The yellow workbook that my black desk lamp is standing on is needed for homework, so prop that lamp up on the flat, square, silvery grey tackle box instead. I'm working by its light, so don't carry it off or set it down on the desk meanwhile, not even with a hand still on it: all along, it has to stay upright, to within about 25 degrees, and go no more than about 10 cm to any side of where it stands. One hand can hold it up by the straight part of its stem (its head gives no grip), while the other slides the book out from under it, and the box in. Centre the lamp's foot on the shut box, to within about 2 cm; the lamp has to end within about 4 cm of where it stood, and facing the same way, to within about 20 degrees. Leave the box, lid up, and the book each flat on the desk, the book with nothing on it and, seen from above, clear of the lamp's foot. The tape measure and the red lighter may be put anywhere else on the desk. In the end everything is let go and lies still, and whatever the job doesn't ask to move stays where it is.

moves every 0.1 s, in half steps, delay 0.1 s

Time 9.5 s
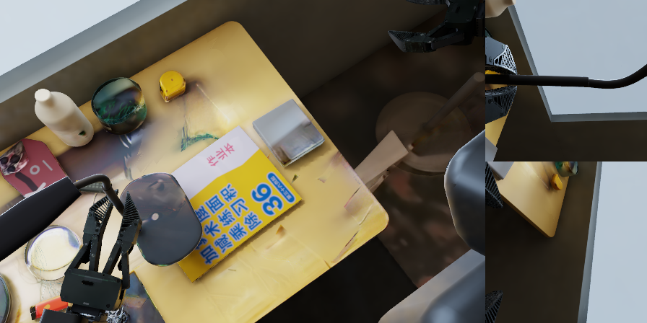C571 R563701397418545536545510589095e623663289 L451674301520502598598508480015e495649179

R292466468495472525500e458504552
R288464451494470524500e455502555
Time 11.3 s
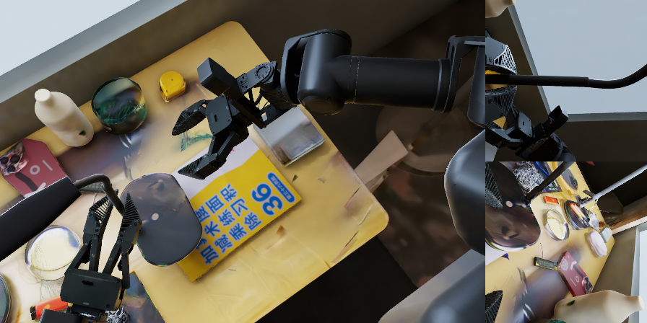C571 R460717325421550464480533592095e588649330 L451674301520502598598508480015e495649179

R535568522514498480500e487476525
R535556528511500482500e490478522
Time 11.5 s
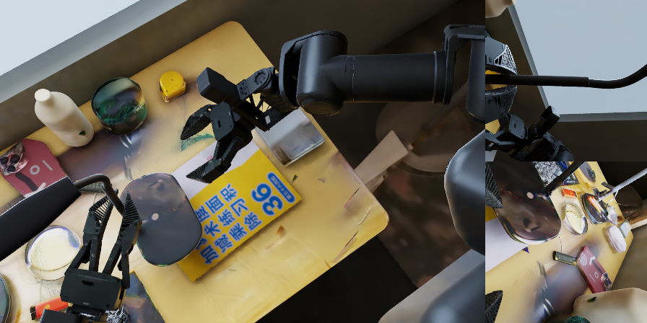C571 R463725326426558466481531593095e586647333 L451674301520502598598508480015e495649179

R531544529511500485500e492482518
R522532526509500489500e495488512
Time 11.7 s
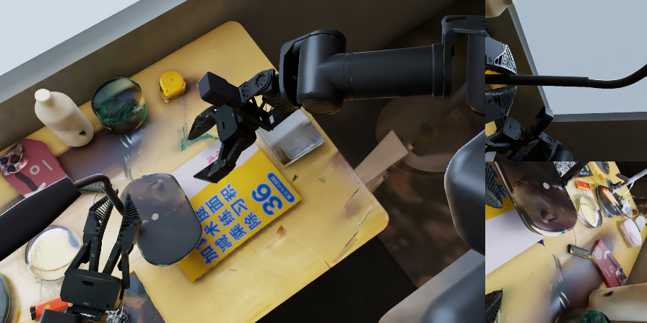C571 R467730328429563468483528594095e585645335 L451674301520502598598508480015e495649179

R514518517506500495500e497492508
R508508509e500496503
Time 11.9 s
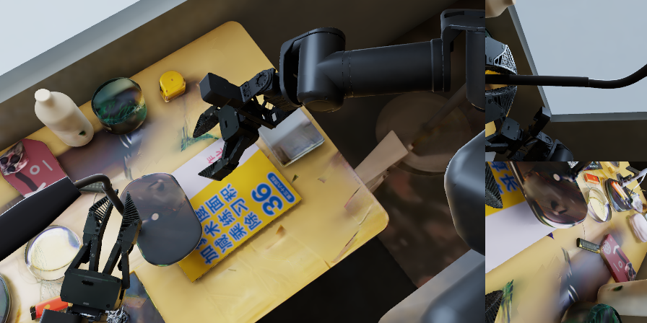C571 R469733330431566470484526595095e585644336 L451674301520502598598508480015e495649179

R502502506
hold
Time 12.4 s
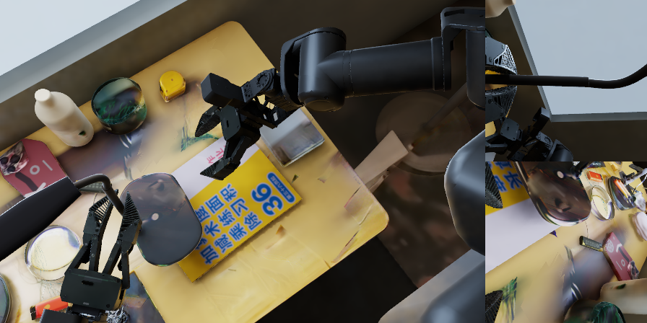C571 R469734331431566470484526595095e585643336 L451674301520502598598508480015e495649179

R469512482500500500461
R472516480500498500463
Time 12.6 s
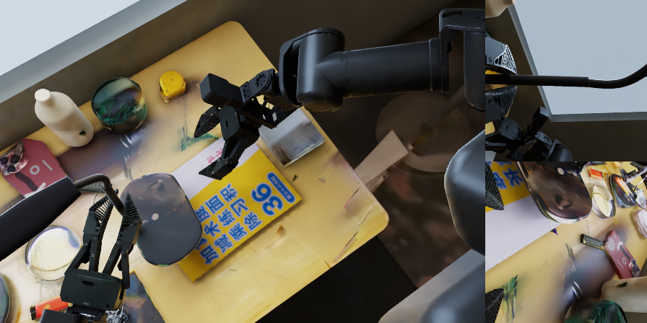C571 R468735331432567471484526595085e583644335 L451674301520502598598508480015e495649179

R488522486500498500476
R499524496500500500492
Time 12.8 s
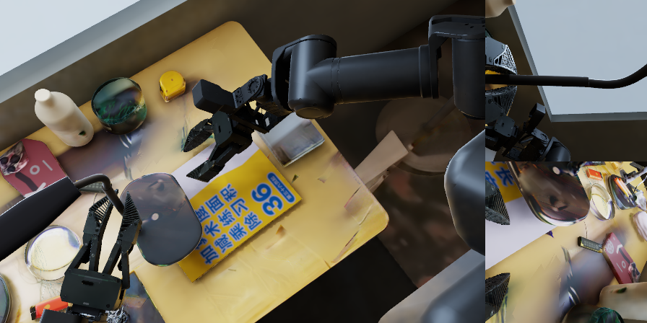C571 R465736329432567470484525595059e580644333 L451674301520502598598508480015e495649179

R502520493
R505514488
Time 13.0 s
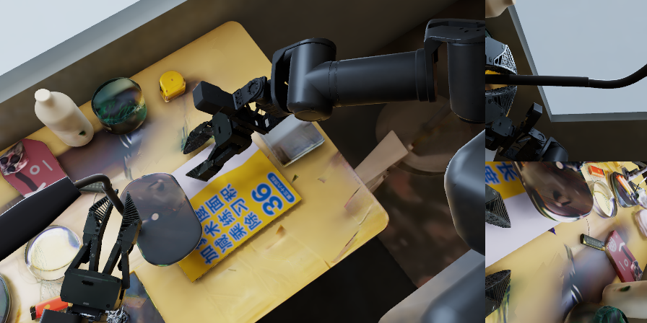C571 R465738330431567471484525595055e579644332 L451674301520502598598508480015e495649179

R507510486
R519510473499496498500
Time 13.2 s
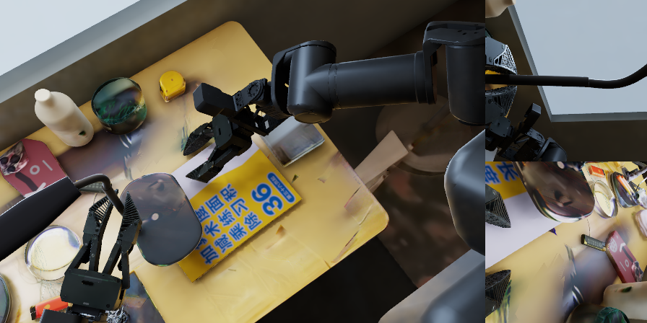C571 R465739329431566471484525595055e578645331 L451674301520502598598508480015e495649179

R532510464499492498500
R541510456500488497500
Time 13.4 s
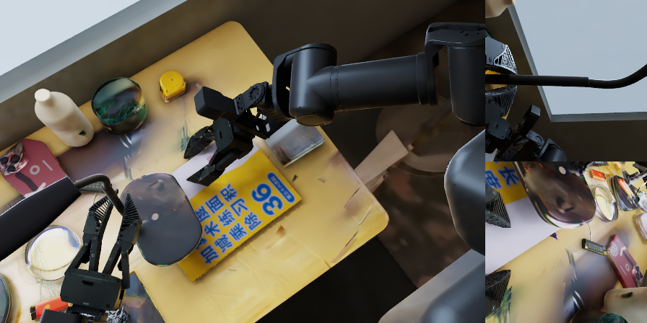C571 R466739326431566470482525595055e580645331 L451674301520502598598508480015e495649179

R547510451500486497500
R551510445497486497500
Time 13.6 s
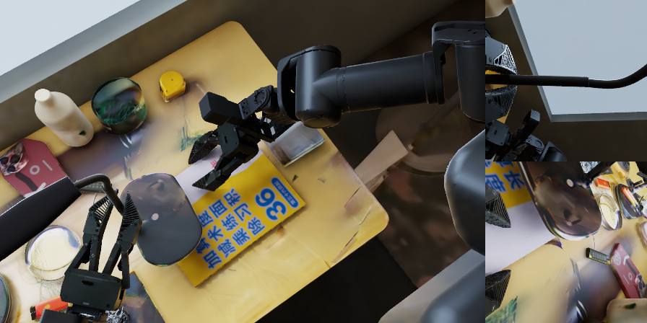C571 R469739323432566467478525594055e583646333 L451674301520502598598508480015e495649179

R551512445497486497500
R551512445500486497500
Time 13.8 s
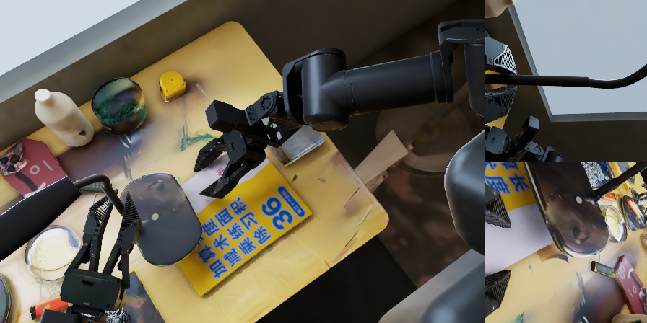C571 R473738318434566464474525593055e587646334 L451674301520502598598508480015e495649179

R551512443500488497500
R551512443497490497500
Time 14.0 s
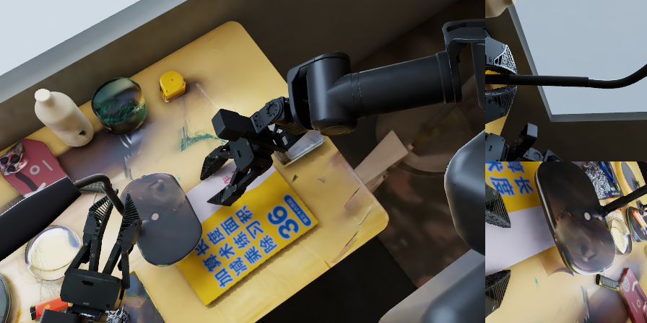C571 R477738314435566462470524592055e590646334 L451674301520502598598508480015e495649179

R549512444497492497500e532500506
R548510445
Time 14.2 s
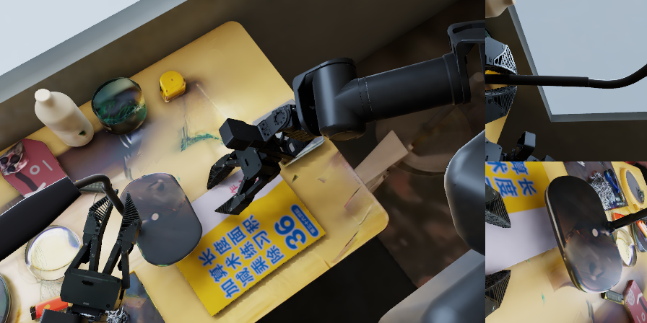C571 R481739309436566460468525591055e593647335 L451674301520502598598508480015e495649179

R549510444
R549510444
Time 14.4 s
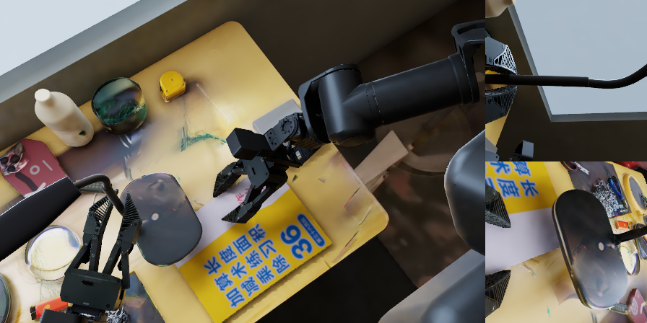C571 R484739305437566459467524591055e596647336 L451674301520502598598508480015e495649179

R546510444
R543510449
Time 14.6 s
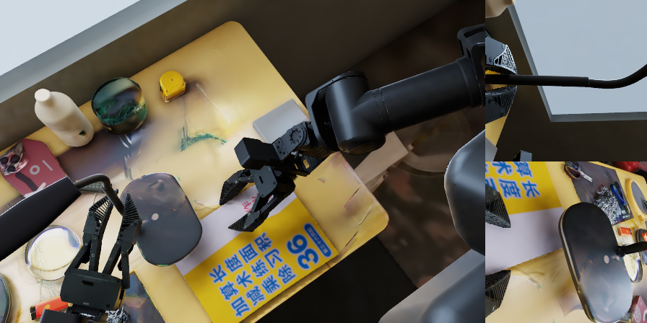C571 R487739301437566460467524591055e600647335 L451674301520502598598508480015e495649179

R539508456
R532510467
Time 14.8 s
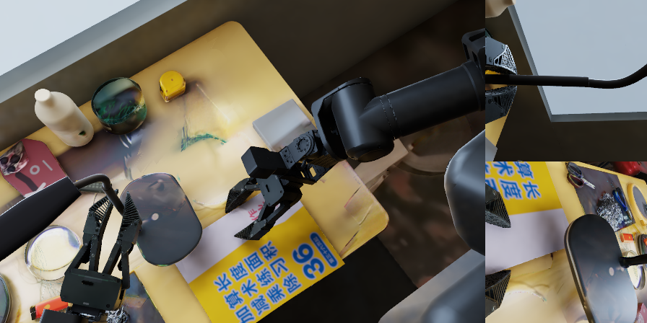C571 R490739297437566459467524591055e602648335 L451674301520502598598508480015e495649179

R526510472
R517492486
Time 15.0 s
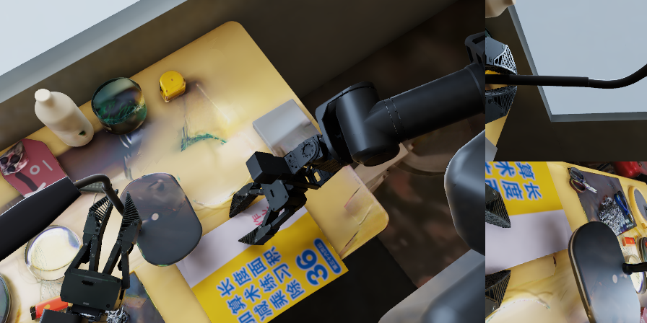C571 R492739295437566459467525591055e604648335 L451674301520502598598508480015e495649179

R510474494
R508448512499498498516
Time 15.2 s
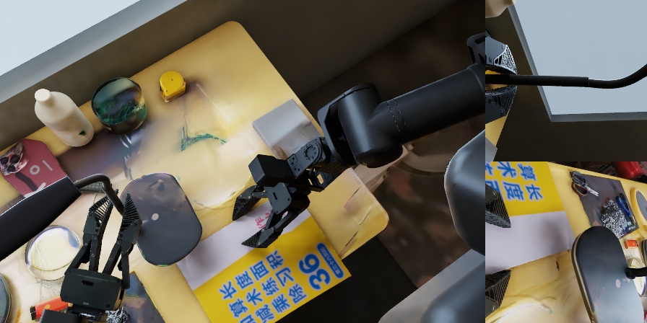C571 R494738293438567458467526591055e605647336 L451674301520502598598508480015e495649179

R507428526500500500516
R504454526501500502514
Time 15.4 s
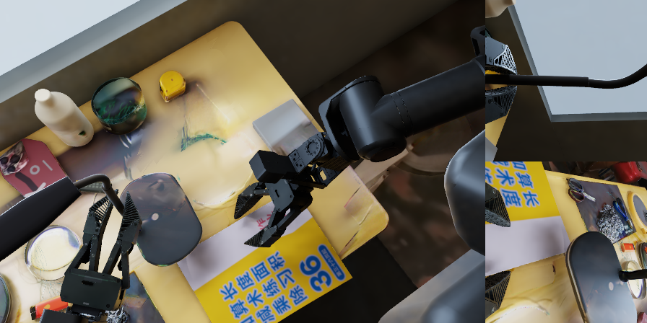C571 R495732294439567457466527590061e606645338 L451674301520502598598508480015e495649179

R501482513501500502506
hold
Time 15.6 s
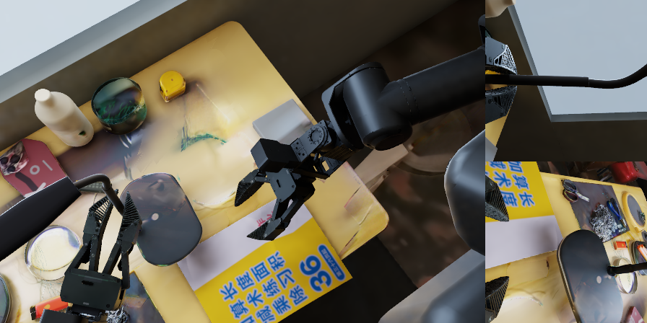C571 R495728296438567458466526591070e608643340 L451674301520502598598508480015e495649179

hold
hold
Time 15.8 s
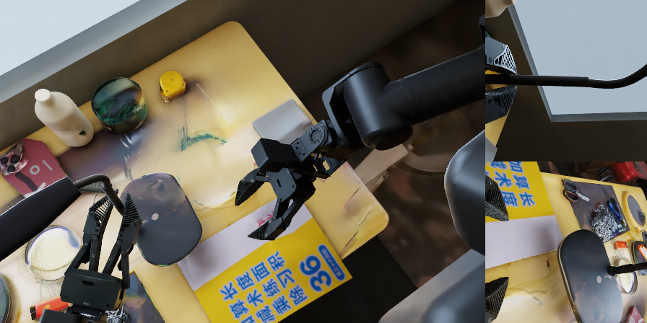C571 R495728296438567458466526591071e608643340 L451674301520502598598508480015e495649179

hold
R502502517501500502500e506498500
R503506564504502507500e520494504
R514510626509502513500e536488508
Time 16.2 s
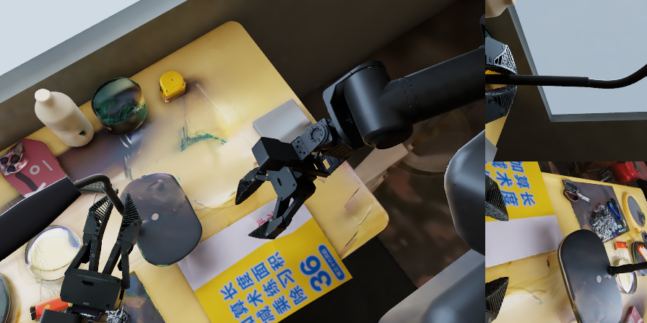C571 R495728299437566458465525590071e609643340 L451674301520502598598508480015e495649179

R543516675516500512500e552482511
R580520698522494510500e562476510
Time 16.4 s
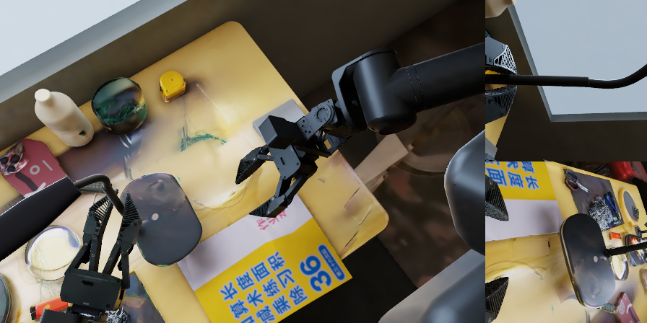C571 R496728312434564460463519591071e613641341 L451674301520502598598508480015e495649179

R617520698525488505500e565472510
R648524679526482496500e563470509
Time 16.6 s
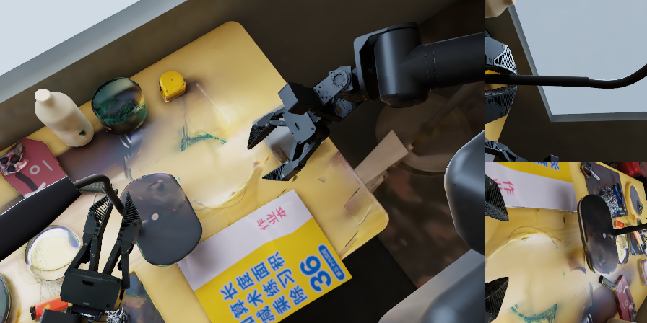C571 R504729331433564462458511590071e618639342 L451674301520502598598508480015e495649179

R659522646523480490500e555472505
R641518608518484487500e545476503
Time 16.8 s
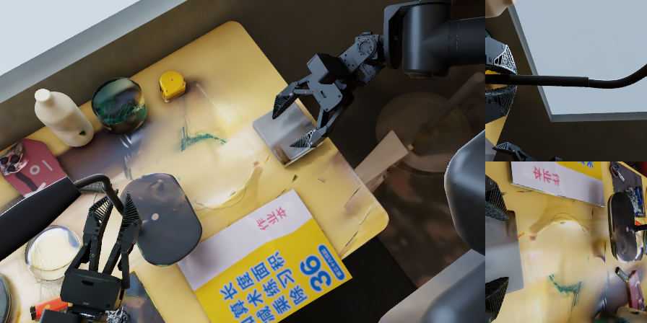C571 R519731348437568463451503587071e624636343 L451674301520502598598508480015e495649179

R598512564511490488500e527484500
R541506526503496495500e511494501
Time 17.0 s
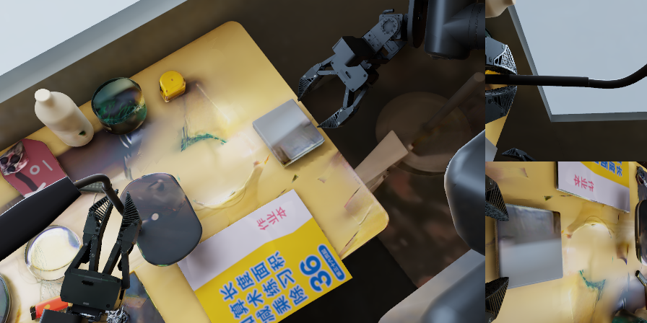C571 R532733357443573463447501585071e628634343 L451674301520502598598508480015e495649179

R508502503
hold
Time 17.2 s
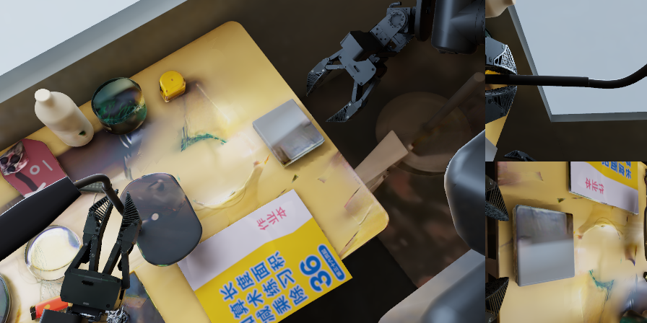C571 R535733359444574464446501584071e629633343 L451674301520502598598508480015e495649179

R499500496
R499500496
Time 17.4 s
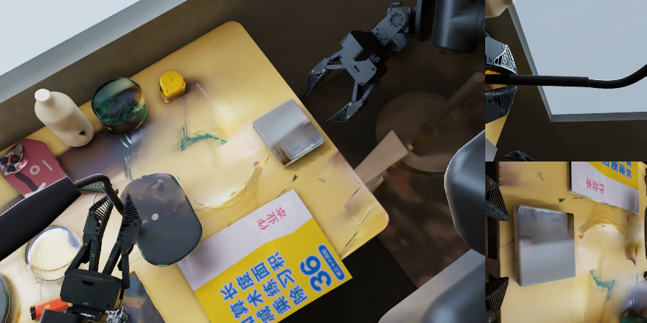C571 R535733359444574464446501584071e629633343 L451674301520502598598508480015e495649179

R499500496
hold
R495526497500498500500
R492550497500494500500
R488546489
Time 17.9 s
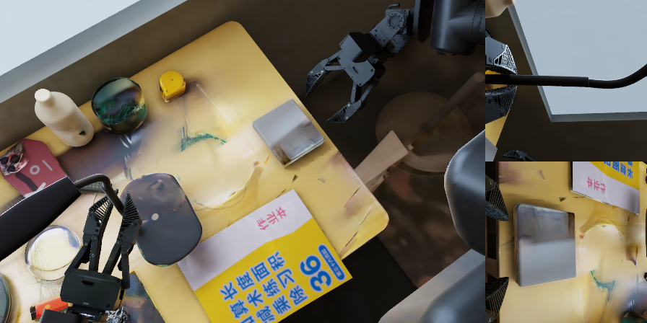C571 R535736359444574463445500583071e627635343 L451674301520502598598508480015e495649179

R481528487
R470510481
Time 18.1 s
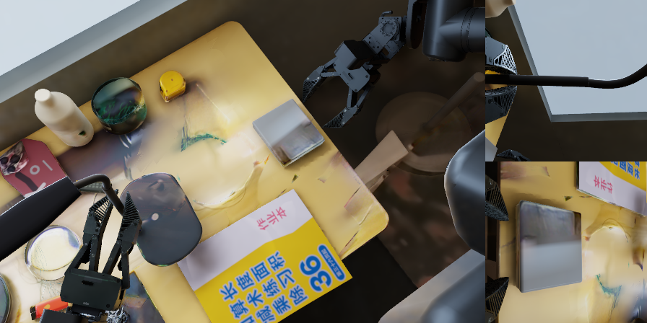C571 R534740358445574462444501583071e623637342 L451674301520502598598508480015e495649179

R462504475
R449500465
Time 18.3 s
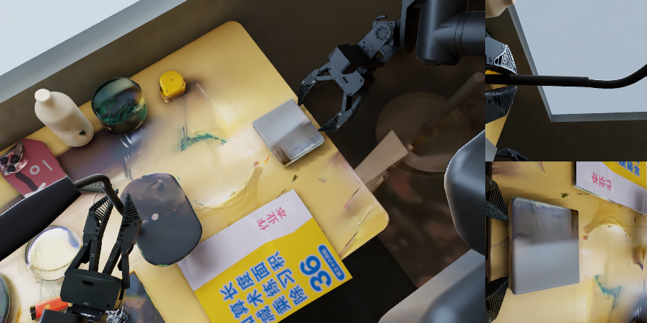C571 R531741356445574462444501583071e621638342 L451674301520502598598508480015e495649179

R440498459
R435496456
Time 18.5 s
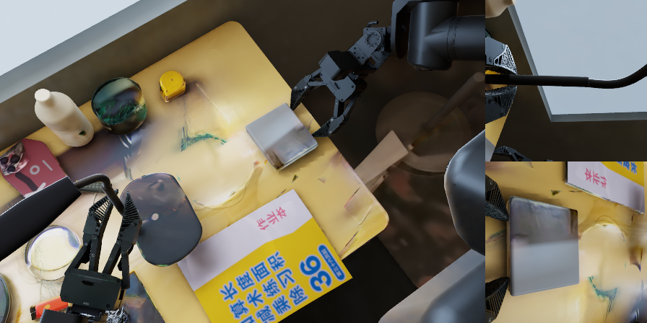C571 R526742353445575462444501583071e620639342 L451674301520502598598508480015e495649179

R435496456
R435496456
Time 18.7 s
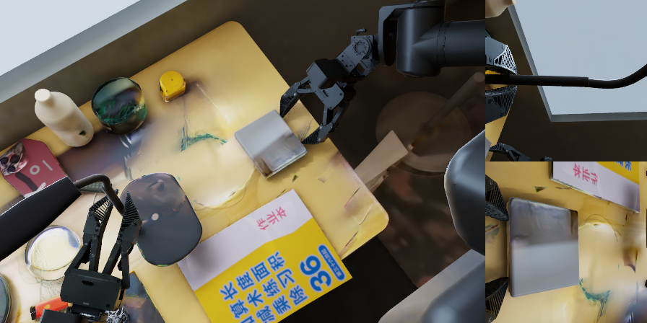C571 R520742349445575462444501583071e617640341 L451674301520502598598508480015e495649179

R435498456
R435498456
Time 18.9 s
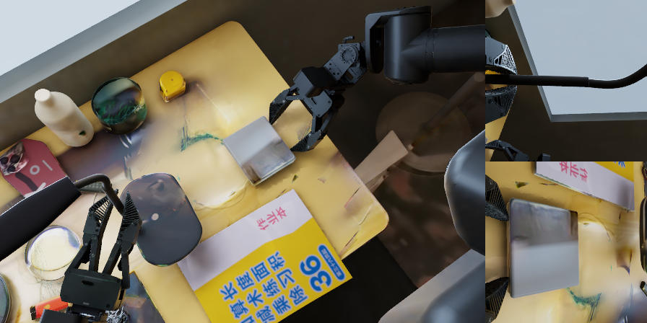C571 R514742344445575462444501583071e614642341 L451674301520502598598508480015e495649179

R434496457
R434496457
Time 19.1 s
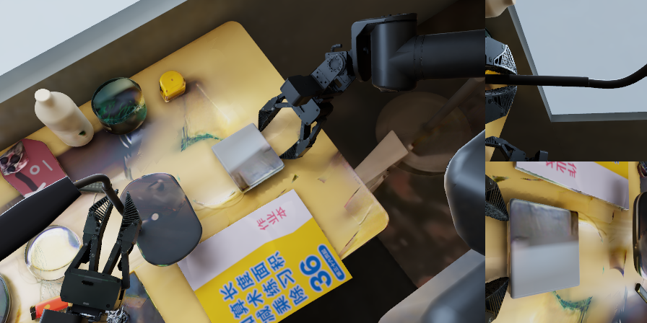C571 R508742340445575462444501583071e610643340 L451674301520502598598508480015e495649179

R434496457
R435496456
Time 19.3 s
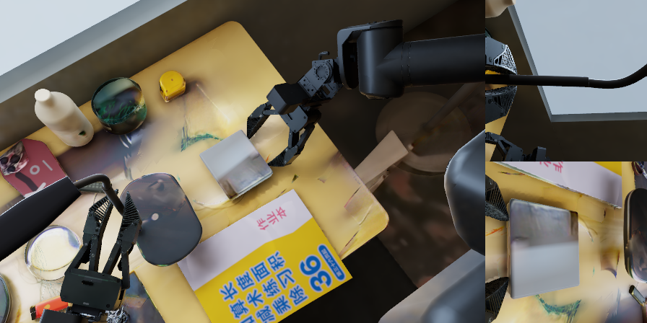C571 R502742336445574462444501583071e606644339 L451674301520502598598508480015e495649179

R436498457
R435498459
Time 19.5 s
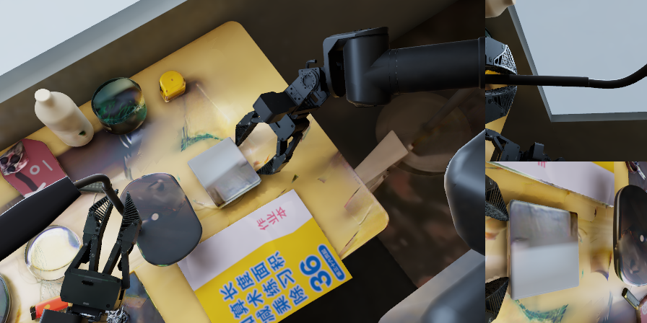C571 R496741332445574462444501583071e602646337 L451674301520502598598508480015e495649179

R435498459
R439498460
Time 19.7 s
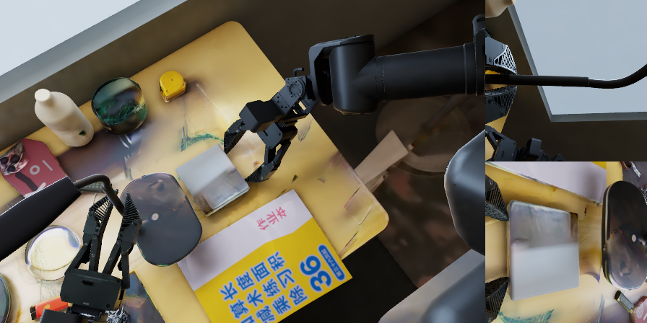C571 R489741328445574462444501583071e597647336 L451674301520502598598508480015e495649179

R442498463
R452498470
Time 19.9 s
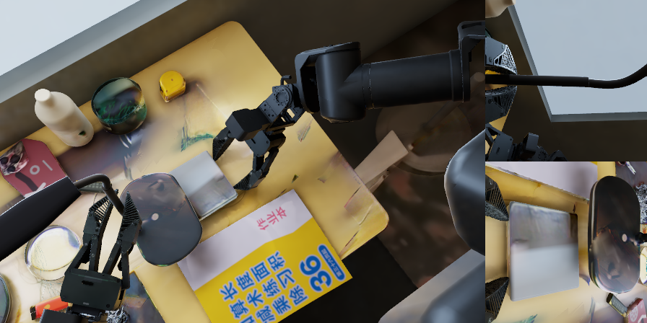C571 R484741324445574462444501583071e592647334 L451674301520502598598508480015e495649179

R458498476501502502500
R469500482
